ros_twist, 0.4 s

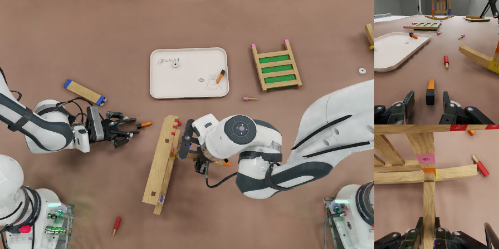R 158 -11 80, 7 25 -96, 97 -24 1, 16. L 291 221 19, 27 -89 -37, -96 -29 -1, 42. Camera -82 7 1034, 35 2 -94, -1 -100 -2

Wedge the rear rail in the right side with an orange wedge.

right_twist: {linear: {x: 0.000, y: 0.000, z: 0.000}, angular: {x: 0.00, y: 0.00, z: 0.00}}
right_gripper: {position: 0.000}
left_twist: {linear: {x: 0.000, y: 0.001, z: 0.001}, angular: {x: 0.00, y: 0.00, z: 0.00}}
left_gripper: {position: 0.043}
